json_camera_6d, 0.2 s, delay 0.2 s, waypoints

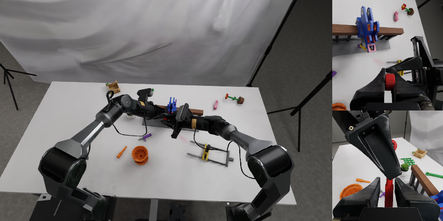R -5 41 817, -90 -7 44, 33 -76 56, 24. L -19 19 803, 63 19 75, 78 -7 -63, 9. Camera 910, 0 -57 -82
{"right": {"position": [-0.005, 0.041, 0.817], "rotation": [-0.294, -0.649, -0.702, 0.334, -0.758, 0.561], "gripper": 0.024}, "left": {"position": [-0.019, 0.019, 0.803], "rotation": [0.067, -0.979, 0.193, 0.776, -0.070, -0.627], "gripper": 0.009}}

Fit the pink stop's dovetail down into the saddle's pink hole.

{"right": {"position": [0.030, 0.042, 0.808], "rotation": [-0.299, -0.649, -0.699, 0.346, -0.757, 0.555], "gripper": 0.024}, "left": {"position": [-0.020, 0.022, 0.811], "rotation": [0.081, -0.975, 0.209, 0.825, -0.052, -0.562], "gripper": 0.000}}
